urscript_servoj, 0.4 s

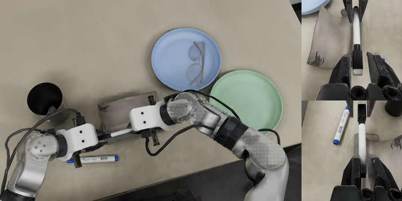R joints -67 -42 71 17 42 8 50, 318 10 81, 2 75 -66, 98 12 17, 8. L joints -33 53 -27 -2 -22 22 -62, 305 84 89, 19 -74 -64, -98 -11 -15, 20. Camera 68 7 942, 34 -6 -94, -16 -99 0
servoj([-1.1701, -0.7323, 1.2389, 0.3013, 0.7367, 0.1364, 0.8700]) # right
rq_move(231) # right
servoj([-0.5706, 0.9323, -0.4745, -0.0406, -0.3893, 0.3888, -1.0882]) # left
rq_move(196) # left

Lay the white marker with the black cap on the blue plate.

servoj([-1.1661, -0.7307, 1.2375, 0.3122, 0.7357, 0.1236, 0.8820]) # right
rq_move(255) # right
servoj([-0.5706, 0.9312, -0.4714, -0.0418, -0.3921, 0.3863, -1.0873]) # left
rq_move(93) # left
